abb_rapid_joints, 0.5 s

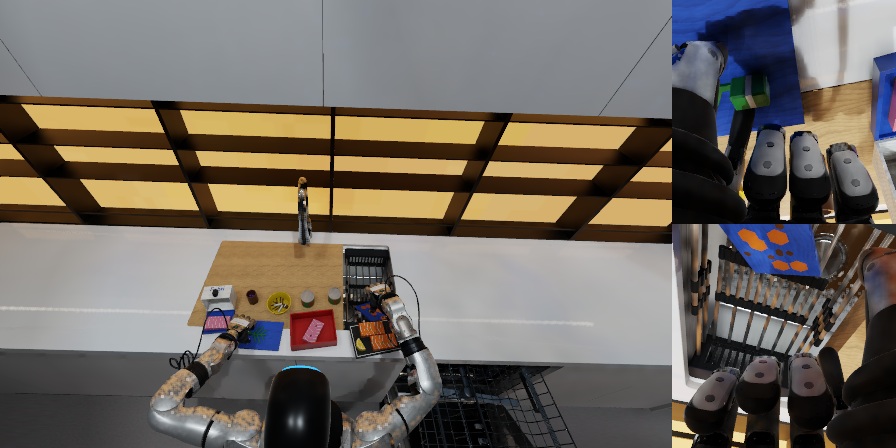R joints -60 -63 41 13 -14 3 46, 391 -183 117, -4 17 -99, -98 -17 1, 53, tips -10 -63 143, -10 -130 145, 3 -82 91, 19 -84 92, 32 -91 84. L joints -61 92 -86 -11 1 10 -4, 315 240 15, -2 -18 -98, 100 -6 0, 34, tips -4 79 139, -3 127 141, 6 89 85, 19 95 84, 32 100 78. Camera -66 -42 963, 71 -1 -71, 1 -100 3
T_ROB_R: MoveAbsJ [-59.6,-63.1,41.1,12.7,-14.3,3.4,46.1], vmax, fine, tool0;
T_ROB_R: g_MoveTo 53.0;
T_ROB_R: Set_thumb [-9.9,-62.5,143.4];
T_ROB_R: Set_index [-9.5,-130.3,145.1];
T_ROB_R: Set_middle [3.4,-82.5,91.3];
T_ROB_R: Set_ring [18.7,-84.1,91.8];
T_ROB_R: Set_little [31.9,-91.1,84.5];
T_ROB_L: MoveAbsJ [-60.6,92.0,-86.0,-11.0,0.5,9.9,-4.2], vmax, fine, tool0;
T_ROB_L: g_MoveTo 33.6;
T_ROB_L: Set_thumb [-3.9,79.0,138.9];
T_ROB_L: Set_index [-2.9,126.6,140.6];
T_ROB_L: Set_middle [5.9,88.8,85.3];
T_ROB_L: Set_ring [18.9,95.1,84.5];
T_ROB_L: Set_little [32.4,100.1,78.4];

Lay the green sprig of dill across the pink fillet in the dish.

T_ROB_R: g_MoveTo 54.1;
T_ROB_R: Set_index [-9.5,-130.2,145.1];
T_ROB_R: Set_little [31.9,-91.1,84.6];
T_ROB_L: MoveAbsJ [-60.4,92.0,-86.2,-11.0,0.8,10.0,-3.8], vmax, fine, tool0;
T_ROB_L: g_MoveTo 0.0;
T_ROB_L: Set_thumb [-0.3,90.3,134.7];
T_ROB_L: Set_index [-0.2,115.0,136.6];
T_ROB_L: Set_ring [18.9,95.1,84.4];
